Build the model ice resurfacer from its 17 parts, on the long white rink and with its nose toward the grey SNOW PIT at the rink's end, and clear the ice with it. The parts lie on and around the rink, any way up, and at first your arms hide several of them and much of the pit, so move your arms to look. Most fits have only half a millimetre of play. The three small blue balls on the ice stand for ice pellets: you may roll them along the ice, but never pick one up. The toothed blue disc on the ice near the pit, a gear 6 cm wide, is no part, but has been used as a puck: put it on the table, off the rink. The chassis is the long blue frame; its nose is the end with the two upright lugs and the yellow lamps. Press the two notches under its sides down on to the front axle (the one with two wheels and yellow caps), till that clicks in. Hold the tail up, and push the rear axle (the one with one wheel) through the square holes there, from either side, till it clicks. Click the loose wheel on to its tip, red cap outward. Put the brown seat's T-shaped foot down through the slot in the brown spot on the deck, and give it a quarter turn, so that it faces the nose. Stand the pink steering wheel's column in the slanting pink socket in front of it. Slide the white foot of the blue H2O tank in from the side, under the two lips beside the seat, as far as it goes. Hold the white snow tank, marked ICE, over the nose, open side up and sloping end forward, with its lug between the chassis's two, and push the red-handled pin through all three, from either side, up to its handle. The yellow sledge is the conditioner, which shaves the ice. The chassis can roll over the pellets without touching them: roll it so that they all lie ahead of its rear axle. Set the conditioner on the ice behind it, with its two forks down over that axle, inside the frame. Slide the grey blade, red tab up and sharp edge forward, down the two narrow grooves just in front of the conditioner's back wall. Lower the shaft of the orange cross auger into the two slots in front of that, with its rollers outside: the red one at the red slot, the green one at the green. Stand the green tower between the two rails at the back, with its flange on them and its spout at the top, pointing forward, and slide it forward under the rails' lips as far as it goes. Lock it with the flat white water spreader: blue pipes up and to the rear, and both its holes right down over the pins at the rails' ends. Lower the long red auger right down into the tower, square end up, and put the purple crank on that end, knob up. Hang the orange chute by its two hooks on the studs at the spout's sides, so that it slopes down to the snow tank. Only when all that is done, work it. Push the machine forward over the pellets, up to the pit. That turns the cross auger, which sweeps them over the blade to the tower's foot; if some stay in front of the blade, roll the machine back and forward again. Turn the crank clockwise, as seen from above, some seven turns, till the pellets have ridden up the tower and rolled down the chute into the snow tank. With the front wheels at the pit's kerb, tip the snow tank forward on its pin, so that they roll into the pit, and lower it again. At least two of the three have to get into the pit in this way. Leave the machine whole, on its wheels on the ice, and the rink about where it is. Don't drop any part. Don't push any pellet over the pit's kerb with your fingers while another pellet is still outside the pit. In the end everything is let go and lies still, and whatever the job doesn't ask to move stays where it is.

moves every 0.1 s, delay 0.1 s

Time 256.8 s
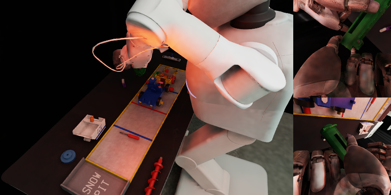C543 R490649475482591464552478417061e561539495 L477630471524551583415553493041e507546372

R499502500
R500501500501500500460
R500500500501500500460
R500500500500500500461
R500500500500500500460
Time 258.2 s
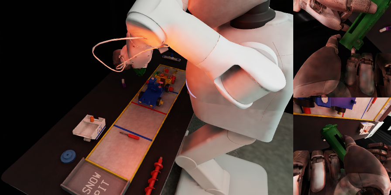C543 R490650475482592464552478417042e561539495 L477630471524551583415553493053e507545371

hold
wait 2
L498495492
L496491485
L494489483
L494489483
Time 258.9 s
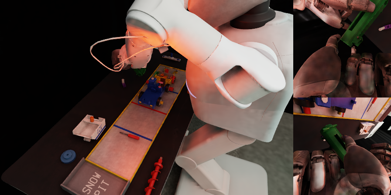C543 R490650475482592464552478417042e561539495 L475627466525551583415553493053e508542366

L502479479500500500463e504484474
L510469475500500500463e510476467
L510464474500500500488
L510464473
L506480485
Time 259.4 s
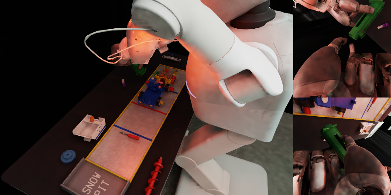C543 R490650475482592464552478417042e561539495 L480612452525551582416553493016e512533354

L501495497
hold
hold
L499511498498498498500e497503504
L498539493494493493500e491511514
L501572485489487486500e483522525
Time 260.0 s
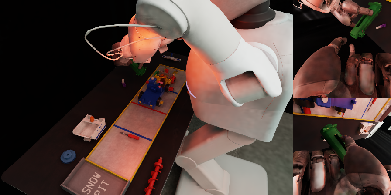C543 R490650475482592464552478417042e561539495 L479618450523553582419557487016e512534354

L509597476484484482500e479533533
L519608467480483481500e480541537
L531607460478484481500e484545537
L537593459479486484500e489543532
L535570464483490488500e494536525
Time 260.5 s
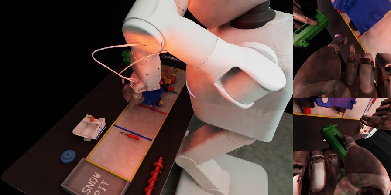C543 R490650475482592464552478417042e561539495 L491672432521572566451566443016e504551370

L524541477490495493500e497522515
L509514492496498498500e499509505
L501502499
hold
hold
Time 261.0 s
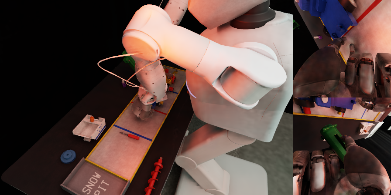C543 R490650475482592464552478417042e562539496 L497682427523577560458563435016e502559375

hold
R500499502e502500502
R499496509500500502490e506501507
R497493518499501505490e512502513
R496490527499501507490e518503518
R498488534499501508490e524505523
R502488540499501509490e531508526
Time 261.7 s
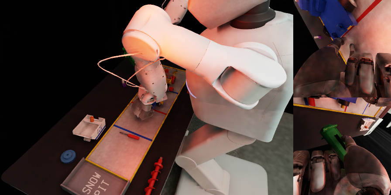C543 R489646486473589463553482417042e570541503 L497682426522577560458563435016e502559375

R506489546499502510490e536511528
R511490549499502510490e541514528
R518493550499502510490e546517526
R525498549499502511490e550522524
R531503545499502510490e552526520
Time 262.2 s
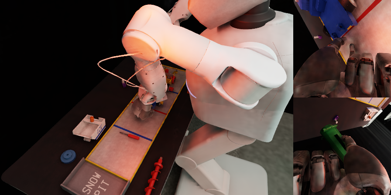C543 R496642512455582463554492416042e592550516 L497682426522577560458563435016e502559375

R536508541499502509490e554529515
R541514534499501509490e554532510
R544519525499501508490e553535504
R544522517499501507490e551536499
R543526509499501506490e547537494
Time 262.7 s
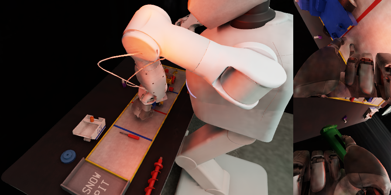C543 R516649527444574463554499416042e617565521 L497682426522577560458563435016e502559375

R541528501498501505490e543536489
R538528494497500504490e538535486
R534528488498499504490e536535483
R525522484498499505490e528531483
R522520485498499503490e522525484
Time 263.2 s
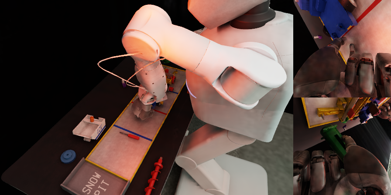C543 R536663525438568460555501416042e637583515 L497682426522577560458563435016e502559375

R517517486498499502490e517520486
R512512488498500502490e511514489
R506506493e506508494
R502502497e502503498
hold
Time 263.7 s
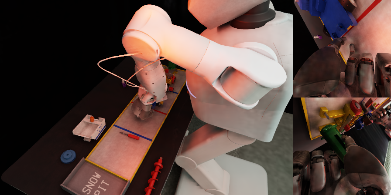C543 R543670519436564458555500417042e644591510 L497682426522577560458563435016e502559375

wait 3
R500502501
R500503501499499500490
R499503500
R499503500e495498504
R500504500e495497504
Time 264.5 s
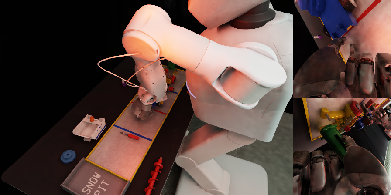C543 R543671519436564457556499417042e644592509 L497682426522577560458563435016e502559375

R500503501
R500503500
R500503499
R500503500
R500504500
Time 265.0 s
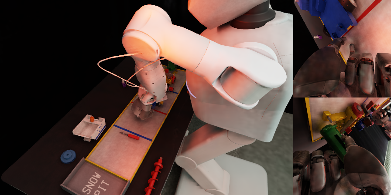C543 R543673520436564457556499417042e643593510 L497682426522577560458563435016e502559375

R500504500
R500503500
R500503499
R500504499
R500503500
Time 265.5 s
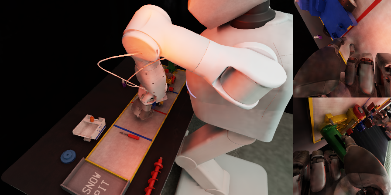C543 R543675520436564457556499417042e643595509 L497682426522577560458563435016e502559375

R500502500e498499502
R500503499e498499502
R500503500
R500503500
R500502500
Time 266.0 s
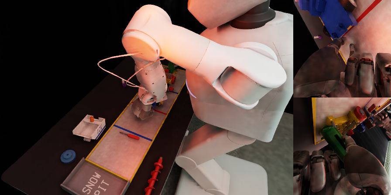C543 R543677520436564457556499417042e642596509 L497682426522577560458563435016e502559375

R500502500
R500504499
R500502499
hold
R500500500
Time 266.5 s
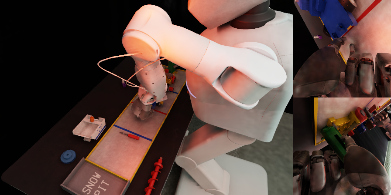C543 R543677519436564457556500417042e642597509 L497682426522577560458563435016e502559375

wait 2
R499500499
R499501497
R499501497
R498501496
R498500496
R499500497
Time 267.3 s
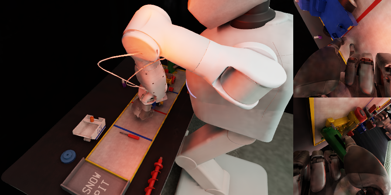C543 R542677518436564457556499417042e642598509 L497682426522577560458563435016e502559375

R499501497
R499501496
R499501496
R499500496
R499501496
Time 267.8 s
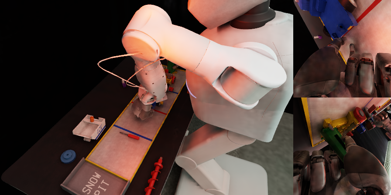C543 R541677517436564457556499417042e642598509 L497682426522577560458563435016e502559375

R499501497
R499501497
R499501497
R499501496
R499501495
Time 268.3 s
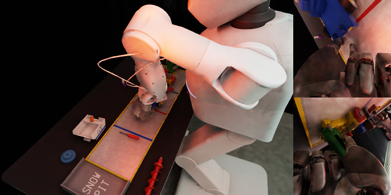C543 R540677516436564457556500417042e642598509 L497682426522577560458563435016e502559375

R499501495
R499501497
R500500500
R500500500
hold
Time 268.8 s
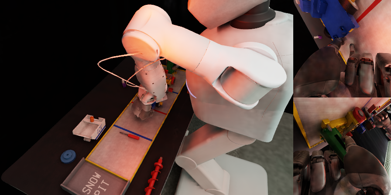C543 R540677514436564457556500417042e642598509 L497682426522577560458563435016e502559375

hold
R499500498
R499500497
R499500497
R498500497
R498500496
R498500497
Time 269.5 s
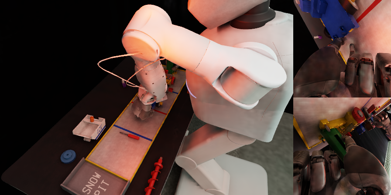C543 R539677513437564457556499417042e642599509 L497682426522577560458563435016e502559375

R498500497
R499500496
R499500496
R498500497
R498500497
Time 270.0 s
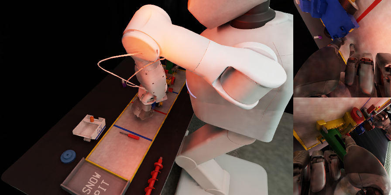C543 R538677511437564457556499417042e642599508 L497682426522577560458563435016e502559375

R499500496
R499500496
R498500496
R498500496
R499500497
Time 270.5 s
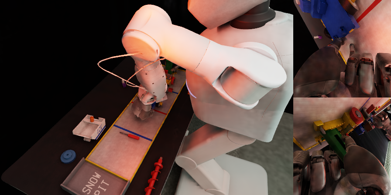C543 R538677510437564457556499417042e642599508 L497682426522577560458563435016e502559375

R499500498
R499500498
hold
R500500500
hold
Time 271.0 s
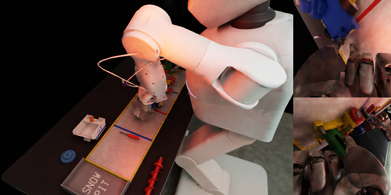C543 R537677510436564457556499417042e642600508 L497682426522577560458563435016e502559375

hold
hold
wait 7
R500500500500500500517 L499495497
R500500500500500500517 L497490494
R500500500500500500516 L495489492
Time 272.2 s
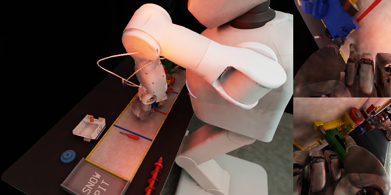C543 R537677509437564457556499417051e642599509 L496680425523577560458563435016e502557373

L497494495e496497487
R506494504 L497491494e497495484
R513487509 L496485489
R511490508 L493485492
R506495504 L491489495
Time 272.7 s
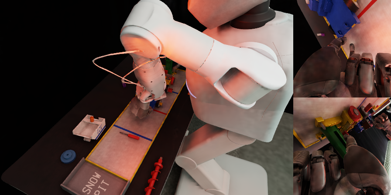C543 R540674512436564457556499417054e642594510 L495674422523577560458563435016e502553368

R504495503 L491490495
R505495503 L491490495
R505496503 L492490495
R504497503 L493491496e500494489
R503497503 L493492496e500496489
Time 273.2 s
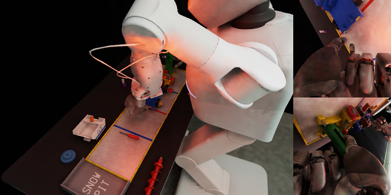C543 R543672513437564457556499417054e642589512 L490669420523577560458563435016e504547365

R502498502 L495495497
R505484513500500500474 L487483493
R509469524500500500474 L477470488
R506483513501500499491 L484480493
R505497503e506498497 L496495498
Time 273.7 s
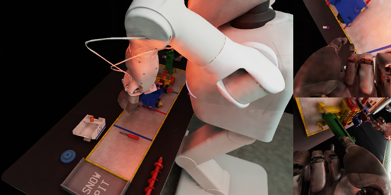C543 R546664519436564457556500417028e641580514 L483659417522577560458563435016e507541360

hold
hold
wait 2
L494502498500501502500e499502501
L479506495499503506500e497505504
L461510490498507512500e496509508
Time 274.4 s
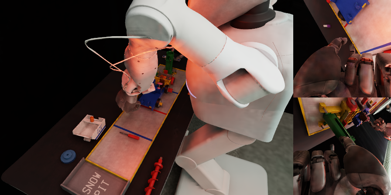C543 R546663520436564458555500417028e642579513 L481660416521577560455562435016e507541360

L446512484497512517500e494513511
L437512480495516520500e494517514
L435511477492521522500e493520516
L437508476489526522500e494522517
L443506477487529520500e495523517
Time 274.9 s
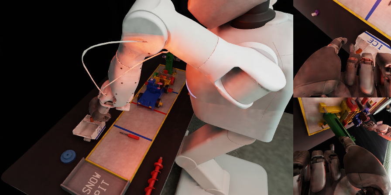C543 R546663520436564458555500417028e642579513 L446666404506590544416529454016e503551367

L452505480485532517500e495524516
L463504483483534514500e497524516
L471503485482533511500e498522515
L480503489482530507500e499520512
L487503492484525504500e500516510
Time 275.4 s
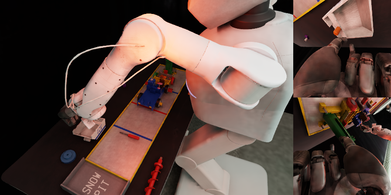C543 R546663520436564458555500417028e642579513 L426668395501599511401500510016e502562375

L492502495488519503500e500512508
L496501497493511502500e500507505
L499501499497503500500e500502502
hold
hold
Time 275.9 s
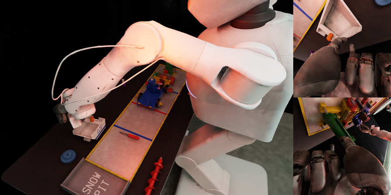C543 R546663520436564458555500417028e641579513 L424668394500600499404500527016e502566378

hold
hold
R500504504502497498500e495498503
R502513514508491493500e483494510
R504521527515485486500e470489516
R505524541521480481500e459485518
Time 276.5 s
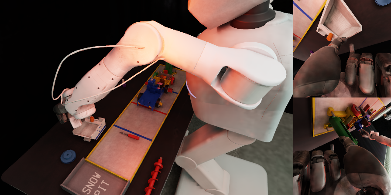C543 R547668524446573458563502422028e636577516 L424668394500600499404500527016e502566378

R502520553524478479500e451483517
R500514557525478478500e446483514
R490497561525480482500e451484509
R489494549520485485500e461489504
R491494529512491491500e476493501
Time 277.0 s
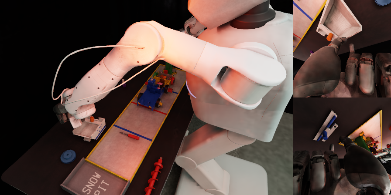C543 R546674556493599489589501455028e613570523 L424668394500600499404500527016e502566378

R496497510504497497500e491497500
hold
hold
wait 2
R500506500
R501512500
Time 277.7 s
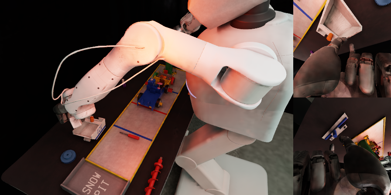C543 R545674558496600492590500457028e607569523 L424668394500600499404500527016e502566378

R501511499
R500511499
R499511499
R500511499
R500506500
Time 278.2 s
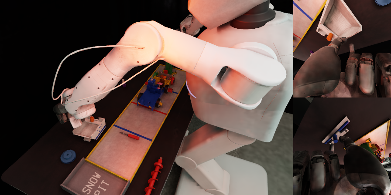C543 R545679558496600492590500457028e603572523 L424668394500600499404500527016e502566378

R500505499500500499500
R499507499
R500506500
R500502500501500500471
R499500500500500500471
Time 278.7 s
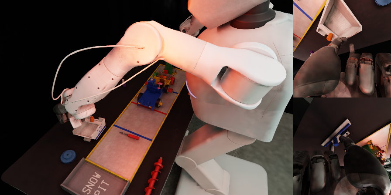C543 R545682558497600492590499457020e601573523 L424668394500600499404500527016e502566378

R500500500500500500490
R501500500500500500490
R500500500500500500490
R500485500
R500470500
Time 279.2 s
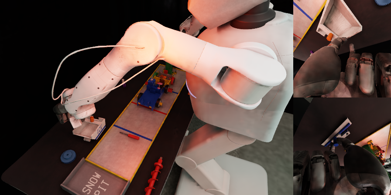C543 R545681558497600492590499457011e601573523 L424668394500600499404500527016e502566378

R498479502
R499495501
hold
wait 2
R499500496e500499500
R497502486e501496500
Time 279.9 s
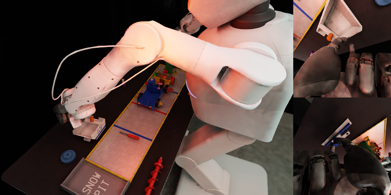C543 R545675557497600492590499456011e607568523 L424668394500600499404500527016e502566378

R494504473e503494499
R493504462e504491499
R493502453500501501490e505489499
R494499450e506489498
R495496450500501502490e507490498
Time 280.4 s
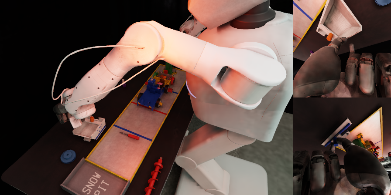C543 R542677535497600493590500456011e609564522 L424668394500600499404500527016e502566378

R496494454500501503490e506492498
R498493464500501503490e505493498
R499494479e504496499
R499497493e502499500
hold
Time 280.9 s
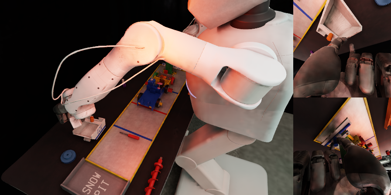C543 R541674520493599493589503455011e611561522 L424668394500600499404500527016e502566378

hold
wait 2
R500502500
R499503501
R499503501500501501490
R500503500
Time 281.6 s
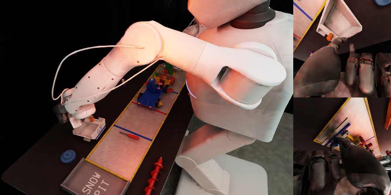C543 R541675520493599493589503454011e611562522 L424668394500600499404500527016e502566378

R500504500
R500503500
R500503500
R499503500
R500503500
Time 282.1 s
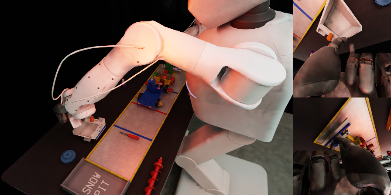C543 R541677520492599493589503454011e610563522 L424668394500600499404500527016e502566378

R500503500
R499504500
R500504500
R500503500
R500504500
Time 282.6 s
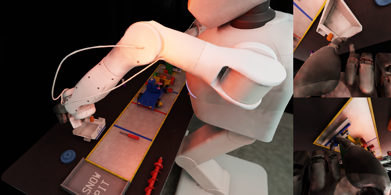C543 R541679520492599493589504454011e609564522 L424668394500600499404500527016e502566378

R500503500
R500502500
R500503500
R500503500
R500502500
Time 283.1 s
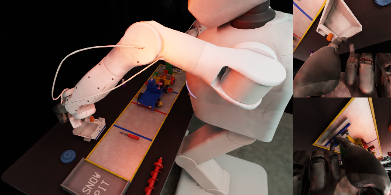C543 R541680520492599493589503454011e607565523 L424668394500600499404500527016e502566378

R500502500
R500503500
R500502500
R500501500
hold
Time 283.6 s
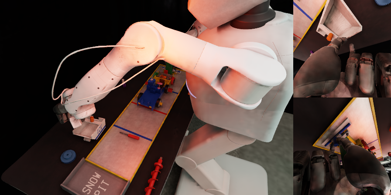C543 R541681520492599493589504454011e606565523 L424668394500600499404500527016e502566378

hold
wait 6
R500500500500500500517
R500500500500500500517
R500500500500500500512
hold
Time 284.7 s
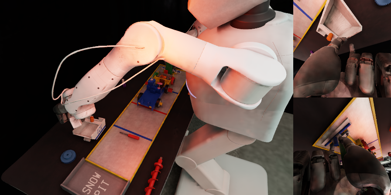C543 R541681520492599493589504454023e607565523 L424668394500600499404500527016e502566378

hold
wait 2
R501491501
R501483501
R500479501
R500479501
